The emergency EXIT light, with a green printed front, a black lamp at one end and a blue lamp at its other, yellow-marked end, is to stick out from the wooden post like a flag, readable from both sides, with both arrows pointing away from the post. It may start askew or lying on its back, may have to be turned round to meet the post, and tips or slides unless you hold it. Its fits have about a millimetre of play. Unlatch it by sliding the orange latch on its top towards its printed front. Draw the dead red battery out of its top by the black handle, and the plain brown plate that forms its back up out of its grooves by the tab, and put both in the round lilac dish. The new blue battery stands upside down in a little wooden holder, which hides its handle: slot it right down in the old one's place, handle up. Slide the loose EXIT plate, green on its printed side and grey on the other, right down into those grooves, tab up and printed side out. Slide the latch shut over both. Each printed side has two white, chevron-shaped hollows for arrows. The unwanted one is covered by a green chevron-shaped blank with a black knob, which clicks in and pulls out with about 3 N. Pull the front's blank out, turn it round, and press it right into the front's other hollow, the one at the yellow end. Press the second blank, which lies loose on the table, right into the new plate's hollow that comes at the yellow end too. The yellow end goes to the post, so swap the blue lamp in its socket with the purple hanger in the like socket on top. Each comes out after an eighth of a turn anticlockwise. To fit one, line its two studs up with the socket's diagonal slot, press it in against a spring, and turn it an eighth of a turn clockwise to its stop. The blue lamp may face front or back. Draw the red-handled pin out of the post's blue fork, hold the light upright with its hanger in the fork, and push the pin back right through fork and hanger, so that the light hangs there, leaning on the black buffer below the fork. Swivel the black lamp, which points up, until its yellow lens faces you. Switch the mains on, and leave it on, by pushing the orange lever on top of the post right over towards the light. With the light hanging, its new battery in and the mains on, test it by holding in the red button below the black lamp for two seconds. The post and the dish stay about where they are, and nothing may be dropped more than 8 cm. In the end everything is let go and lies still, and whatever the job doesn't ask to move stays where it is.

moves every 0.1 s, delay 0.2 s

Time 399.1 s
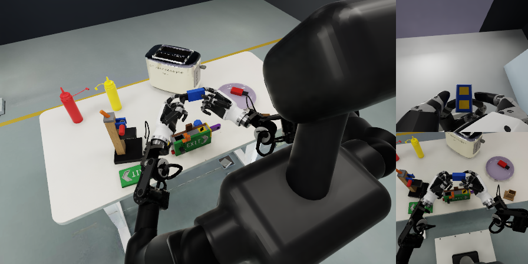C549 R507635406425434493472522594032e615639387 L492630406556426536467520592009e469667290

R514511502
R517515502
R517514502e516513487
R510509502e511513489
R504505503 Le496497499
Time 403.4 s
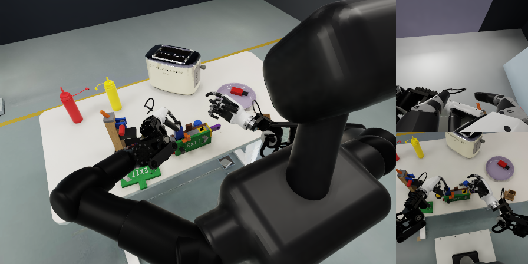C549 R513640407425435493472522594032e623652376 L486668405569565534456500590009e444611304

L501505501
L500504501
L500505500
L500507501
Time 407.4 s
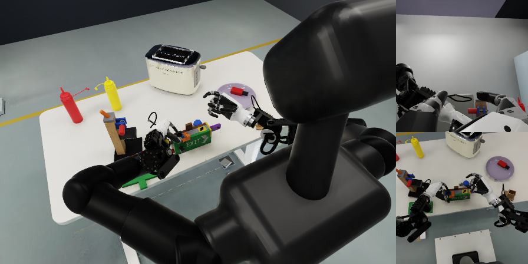C549 R512643407420446473467501594038e622648379 L486684405569565533457499590024e446615308

R495510503525493489500 L483481492503503504500
R495509503525494490500e492489509 L489485492506507508500
R494509502525494490500e491490508 L489489488509510513500
R494508503525494491500 L487489486511512517500
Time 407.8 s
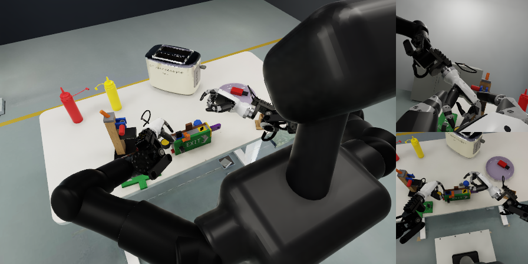C549 R510648408418474449455473585038e620641384 L481679402567567532461496592024e444611303

R494508502525493490500 L486492483511512520500
R494509501525493490500 L484493481512512521500
R494508501525493490500 L481498478512511522500
R493508502525493490500 L477501476511510523500
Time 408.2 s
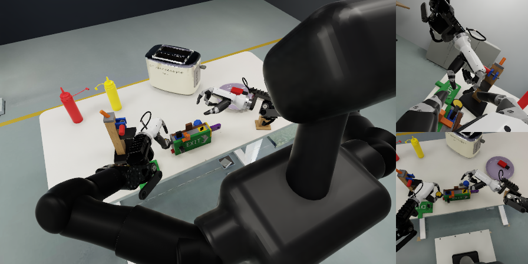C549 R508652409422508437442452566038e616636388 L476675396553578533482472594024e442608296

R493507502525493491500 L474509473509507524500e494506473
R493508501525493491500 L470514472508505525500e495511471
R493508500525493490500 L466523469504501524500
R493507500525493490500 L461528469500498524500
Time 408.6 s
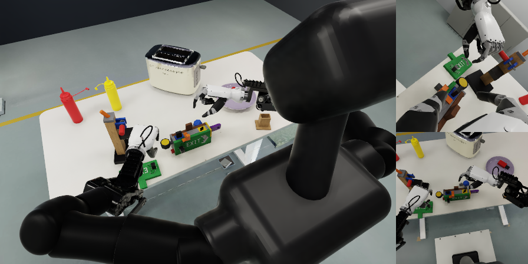C549 R505656410434547441427442535038e611628392 L464677385524588542513455588024e440608286

R493507501525493490500 L464533474493495521500
R493508501525493490500 L467534480487491518500e499509493
R493507500525493491500 L476528490482490512500e500506500
R493507498525493491500 L481524496479488507500
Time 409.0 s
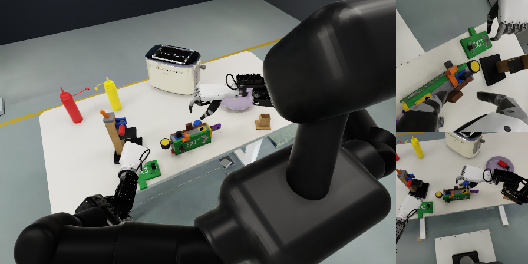C549 R503659411448573455417446510038e607622393 L449689375495593536520465591024e439610282

R493508498525492490500 L490514504482491504500
R493508497525492490500 L495508508485494502500
R493508498525493490500 L497502506492497501500
R493509497524492490500 L500497505
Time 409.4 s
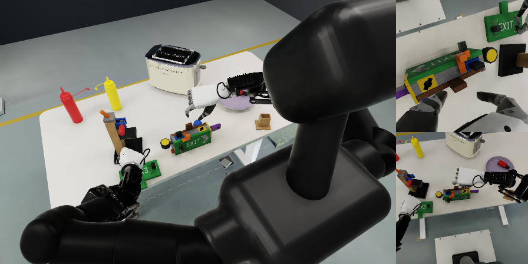C549 R500663411465593487409463480038e601614394 L441700371482598503506498600024e439611286

R493509497524492490500 L500498501
R493509497523493490500 Le499504496
R493508496521493491500e479480496 Le499505495
R494507496519494492500e478479495
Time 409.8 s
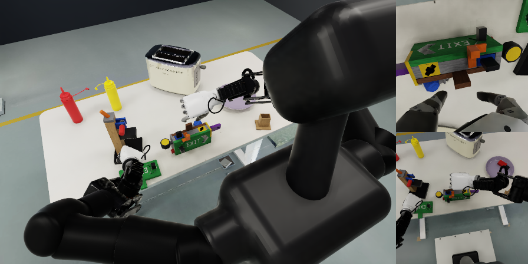C549 R497667411479596518408488462038e595607394 L441699373482598502506499600024e440611288

R497503497511496495500
R499500497503498499500
hold
hold
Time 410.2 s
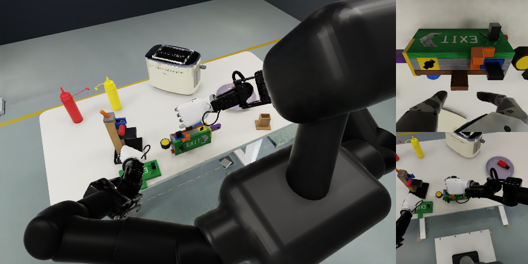C549 R495668410484593533410500456038e589603393 L441700372482598502506499600024e439612287

hold
hold
hold
hold
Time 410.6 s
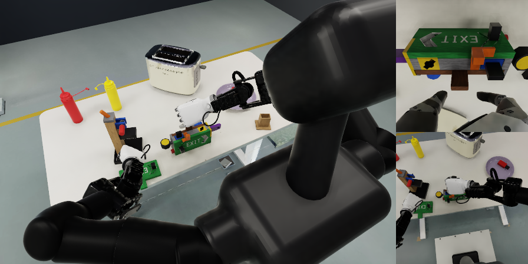C549 R495668409484593533410501456038e589603393 L441700373482598502506499600024e439612287

hold
R499508504 L500500500500500500540
R497516507 L500500500500500500540
R498517506 L500500500500500500540
R498513504e489500498 L500500500500500500532
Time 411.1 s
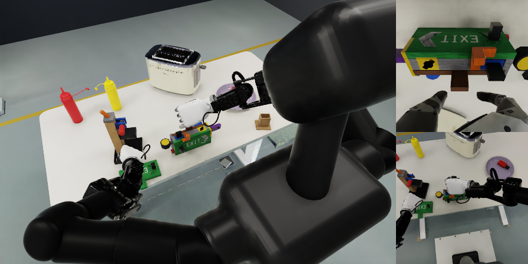C549 R495671411484593534410501456038e588603393 L441700373482598502506499600059e439612287

R499507503e491496498 L500500500500500500518
R499501502 L500500500500500500507
hold
hold
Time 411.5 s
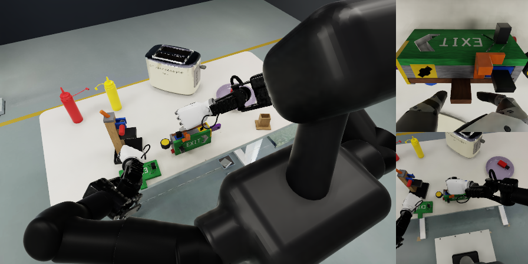C549 R494675412484593533410501456038e586604393 L441700373482598502506499600089e439612287

L499508500
L497516500500500501500
L497517500
L498514500e500513501
L499507500e500510498
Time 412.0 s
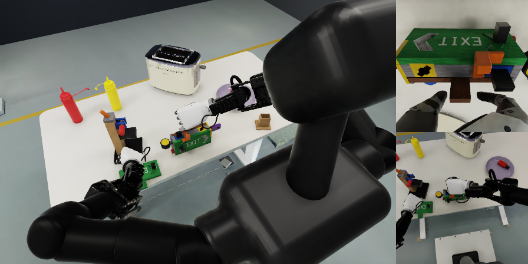C549 R494674412484593533410501456038e585604392 L440704373481598502506499600090e440615288

Re496495498 L500504499
Re496495498
hold
hold
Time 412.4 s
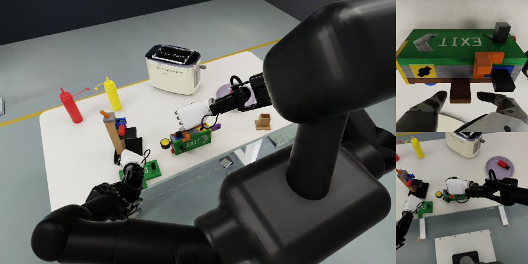C549 R494674412484593533410501456038e585603392 L439706372481598502506499600090e440617288

hold
hold
R500500500499500499460 L500500501500500500460
R500500500499500500460 L500500501500500500460
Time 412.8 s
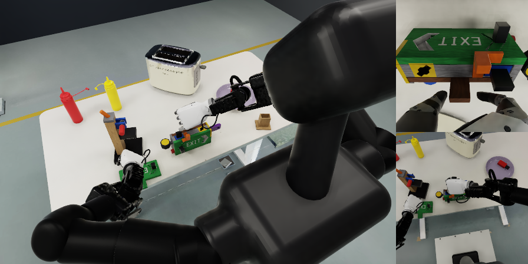C549 R494674412484593533410501456038e585603392 L439706372481598502506499600090e440617288

R500500499500499500481 L501498499500500500460
R500501499500500500481 L501498499500500500460
R500500500500500500481 L500498500500500500460
L499498501
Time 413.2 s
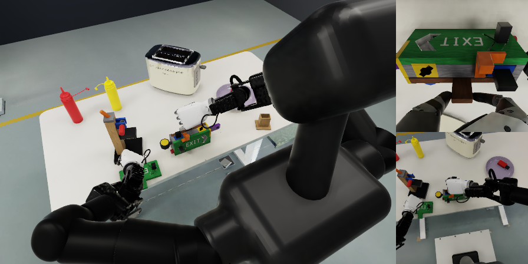C549 R494674412484593533410501456025e585603392 L440706372481598502506499600081e440617288

L499498501
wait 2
R500493500 L499489500
R500486500 L499480500
R500476500 L505471494506500498490
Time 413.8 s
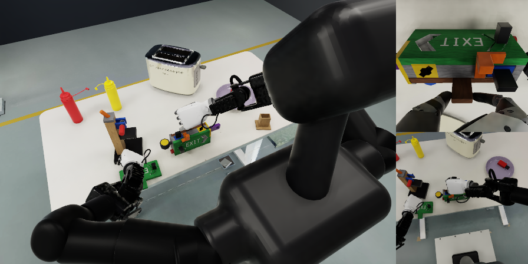C549 R494674412485593533411501455025e585602392 L439704372481598501506500600081e439616286

R499469500 L511468486510500496490
R499465501 L517460479514500493490
R499465501 L522452477517500491490
R499466501e503479493 L524448482518501490490
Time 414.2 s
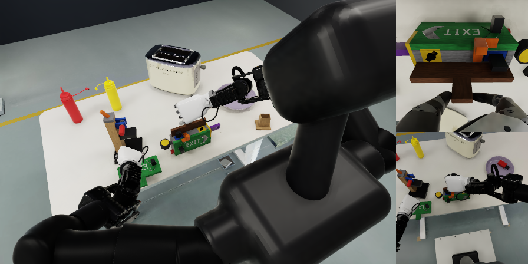C549 R494665412485593533411501455025e587597391 L442692369485598512506489599081e439610278

R499468501e503479493 L526446489519503488490
R509479509497506502490 L528446503518504486490
R517490517493512504490 L529449513516505485490
R526495525490518507490 L529453529513508484490
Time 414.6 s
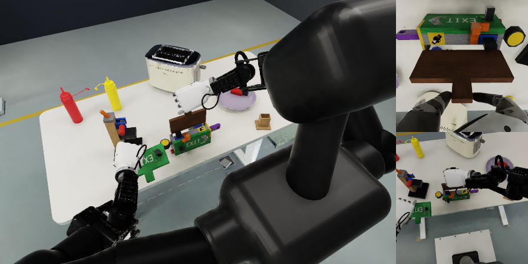C549 R495652412484594532410500457025e589590389 L454670365502593538504462592081e442603263

R530496529487521508490 L527459540510509484490
R533499532486523509490 L524467551505509483490e491514532
R532499532487524509490 L522474555501509482490e491516541
R532503530486523509490 L519483556495509480490
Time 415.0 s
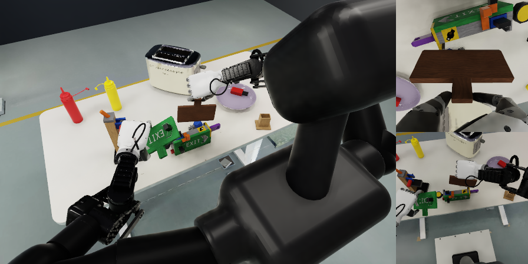C549 R507650425481596519402483488025e601591390 L468650381532581549501447585081e441604269

R531503530486523510490 L517487558490509479490
R531507530486523509490 L513490550487507480490
R530508529487523510490e516506499 L510494541484506480490
R531511530487523510490e514507499 L506498528482504481490
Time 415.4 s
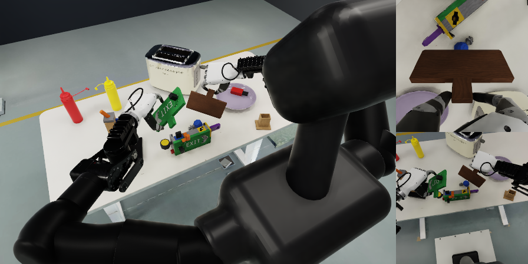C549 R518651435473596508406472521025e610595391 L475646400558573535497459591081e440608285

R531513530487522510490 L503499520482502483490
R530515530486522510490 L502500511483501486490
R530516530486523510490 L502500505485500488490
R530518529486523510490 L500499502492500493490
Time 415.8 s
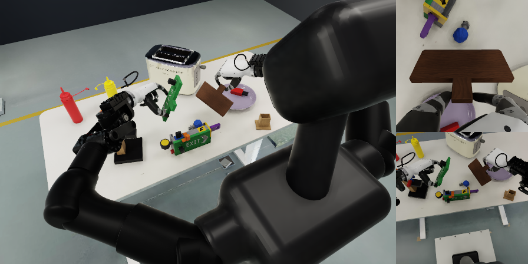C549 R532657448458591499427467560025e616599391 L479647409580559511494490599081e443609301

R530520529487522511490 L500499502
R531522529487522511490 L501498501
R531525529486522510490 L502499500
R530527529485522511490 L501499500
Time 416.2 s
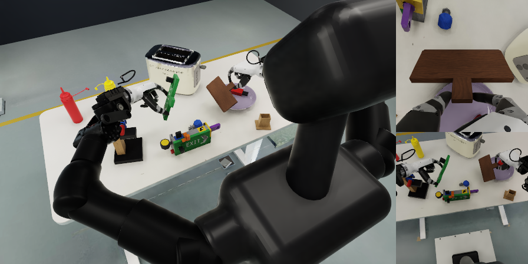C549 R545665460443582497456473586025e618606391 L479647409583555507493497600081e445609304

R530529528485521511490
R529530526486519510490
R527529525487518510490
R520525518491514507490
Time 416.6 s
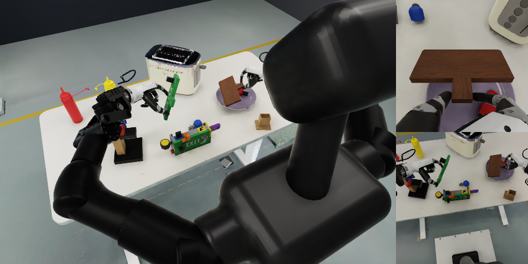C549 R556674470431573500485486598025e617613392 L479647409583555507493497600081e445609304

R514522512493509504490
R505520505496504502490
R501520502
R498512499
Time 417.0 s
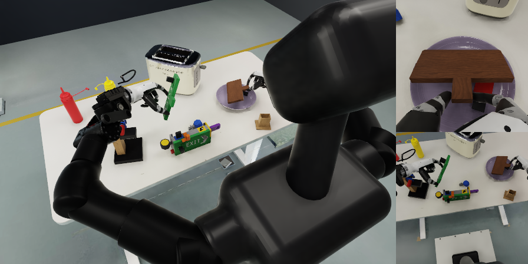C549 R563684477425566504503498600025e612621393 L480647409584555507493497600081e445609304

R500504499
hold
hold
hold
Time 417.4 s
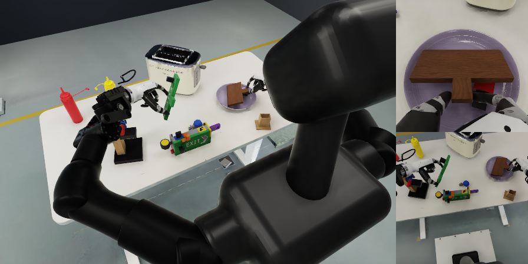C549 R563688477425566504504499600025e610624393 L480647409584555507493497600081e445609304

hold
R500500500500500501526
R500500500500500500526
R500500500500500500516
R500500500500500500505
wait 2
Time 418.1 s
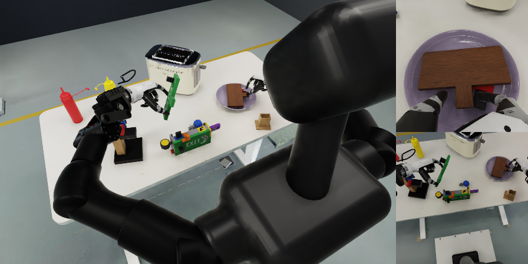C549 R563688477425566504504499600038e611624392 L480647409584555507493497600081e445609304

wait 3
R508492500
R517484499
R511479496503497500500
R499479491505494500500
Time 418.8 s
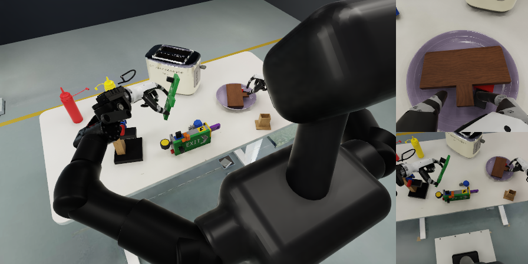C549 R565686477425566504504499600038e613623392 L480647409584555507493497600081e445609304

R484473483508489500500
R477467478511485500500
R471462472513483500500
R469461468515483499500
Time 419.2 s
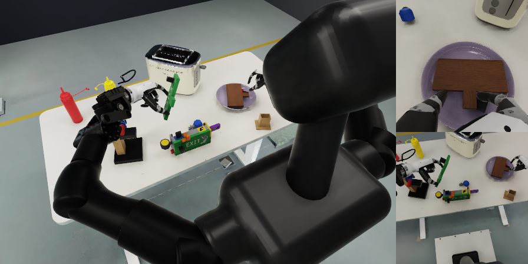C549 R561674471424565500488487598038e621615390 L480647409584555507493497600081e445609304

R467461465515483499500
R469462464514484499500
R469463463515485498500
R468465463515486498500e503478495
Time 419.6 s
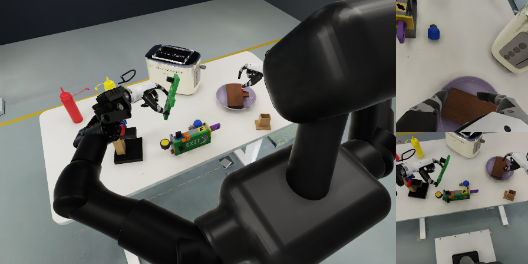C549 R550660459426567496467469589038e627608388 L480647409584555507493497600081e445609304

R467466461515486497500e500479496
R467466460516486496500
R466467459516487497500
R466470458515488496500
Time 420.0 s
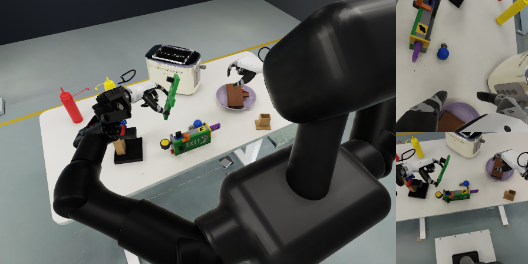C549 R536646444430571497448452571038e628600386 L480647409584555507493497600081e445609304

R465472456515487494500
R464474456516487494500
R462476456517488493500
R460478455517488491500
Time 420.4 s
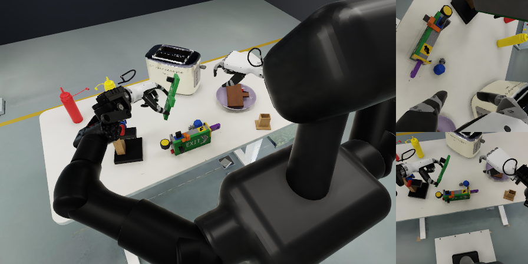C549 R521632425436577503432442545038e623593386 L480647409584555507493497600081e445609304

R457481454517487490500
R456484454517487489500e456472498
R454492457517487486500e449471494
R454497462518488484500
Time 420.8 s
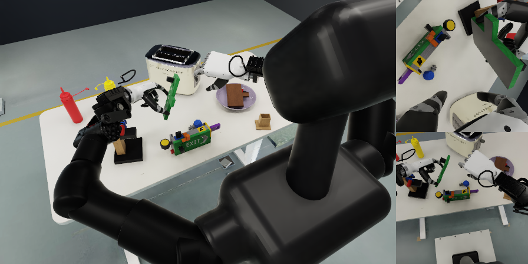C549 R504625407446584512418445518038e610586386 L480647409584555507493497600081e445609304

R460503471514490486500
R466505478511491488500
R482504489506495493500
R495501496
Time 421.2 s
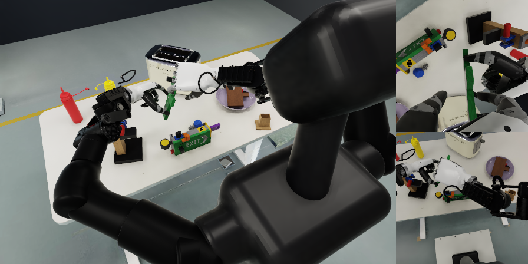C549 R487625395462589523408462495038e593578383 L480647409584555507493497600081e445609304

hold
hold
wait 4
R497507503501500500489
R493514506502500500489
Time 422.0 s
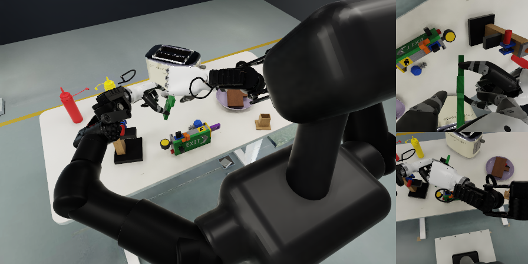C549 R486625394463590524407464493038e589577382 L480647409584555507493497600081e445609304

R494516505
R495513503
R497506501
R499502500
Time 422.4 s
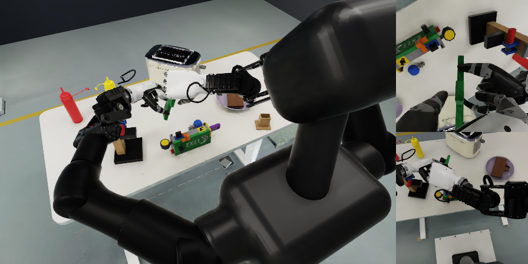C549 R484630396463589526407464492035e586579383 L480647409584555507493497600081e445609304

hold
hold
R500500500499500501469
R500500500499500501469
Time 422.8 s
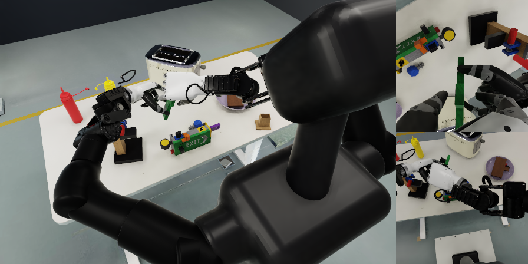C549 R483630396463589526407464492035e586580383 L480646409584555507493497600081e445609304

R500500500500500500495
R500500500500500500495
R500500500500500500495
hold
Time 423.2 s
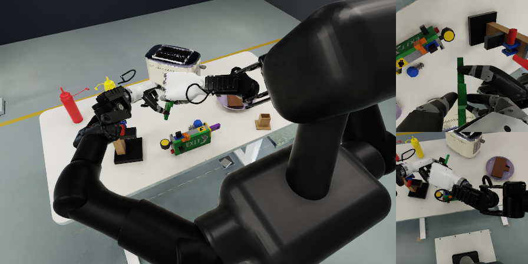C549 R483630396463589525407464493010e586580383 L480646409584554507493497600081e445609304

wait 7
L500500500500500500520
L500500500500500500520
L500500500500500500515
L500500500500500500505
hold
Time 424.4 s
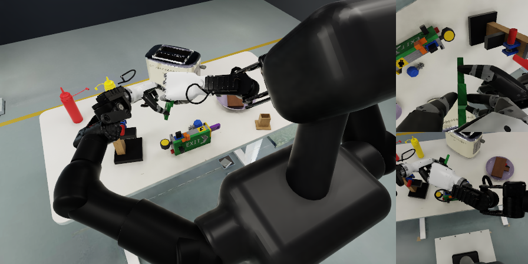C549 R483631396463589526407464493010e586580383 L480646409584554507493497600089e445609304

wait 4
L491493500
L481486499
L476484495501498500500
L477486490501496500500
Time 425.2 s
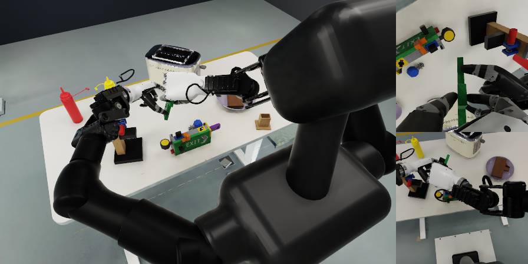C549 R483631396463589525407464493010e586580384 L478645409584554506494497600090e444608304

R500500503494504502495 L475486477501493497500
R500500507489508503495 L472485467501490494500
R500500512484512505495 L463491461501485492500
R501501513480514506495 L459495459501483491500
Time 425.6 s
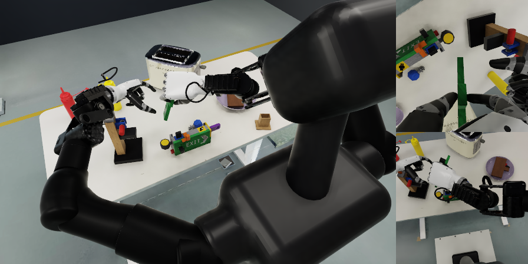C549 R483631396462590521408462498010e586581384 L468638403585551514486496599090e442606295

R503504513479514506495 L454503460501481489500
R504505513479515506495 L452509463500480487500
R505507512479515507495 L455520464499480486500
R506509511479515507495 L457526465499479485500
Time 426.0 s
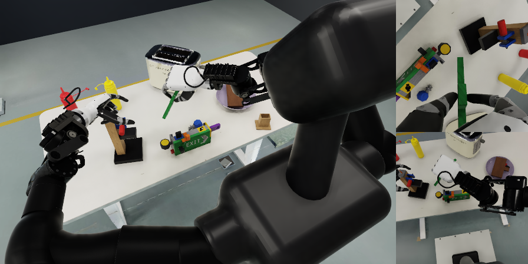C549 R485632402457590500415459533010e587586387 L447636386585535540458499591090e440604272

R508513511478515506495e505507504 L465533465497479484500
R508514510478514506495e505505503 L472536465496481484500
R510518511479515506495 L483532469496485487500
R512521511478515506495 L489527473497488490500
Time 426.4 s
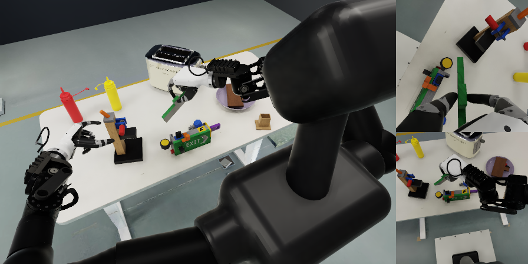C549 R487637405447584484427465559010e589590389 L432644375577519561436511576090e442603261

R513525510477514505495 L496514485499494495500
R513528510478514504495e506508503 L498506494
R511526510481512503495e503503501 L500500500
R509522509486509502495
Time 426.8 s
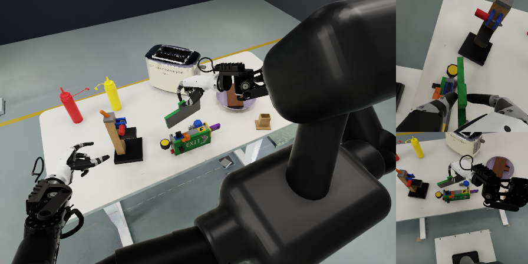C549 R492646409436571471445484582010e592596392 L428653367569512571428521567090e444602257

R506520506492506501495
R503520502496503500495
R501511500e496499499
R501504500e497495499
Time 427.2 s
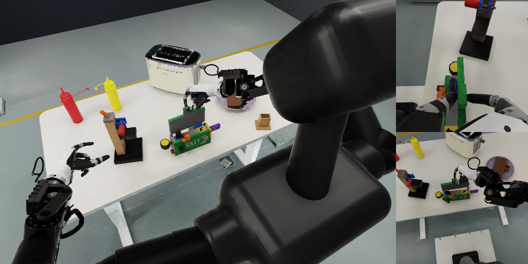C549 R495655411431564467455498589010e593598393 L428653367569512571428521567090e444602256

hold
hold
hold
hold
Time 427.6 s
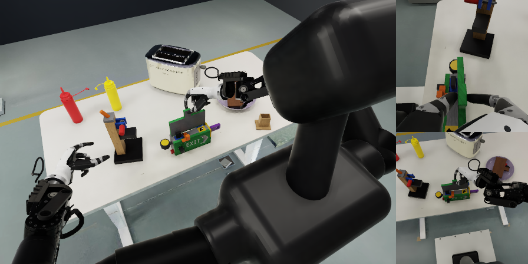C549 R495657411431564466455499589010e593598392 L428653367569512571428521567090e444602256

R501501501501502501495
R503502501503505502495
R503503499502504500495
R502503498e497495498
R500504499
R499506499
